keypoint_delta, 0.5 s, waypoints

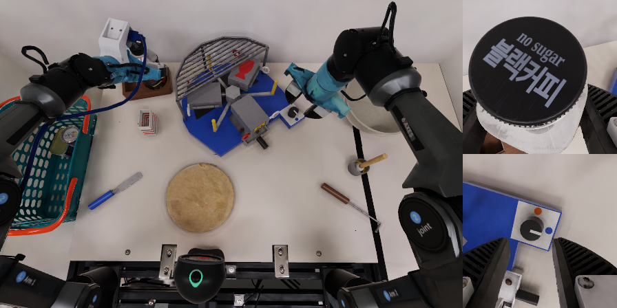R 183 505 291, -6 98 18, 77 16 -61, 40. L -236 502 418, 18 70 69, 97 1 -26, 71. Camera 588, 0 95 30, 100 0 0

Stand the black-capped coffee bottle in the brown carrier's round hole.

R500491498497499504504501500 L500500500461500511539500489
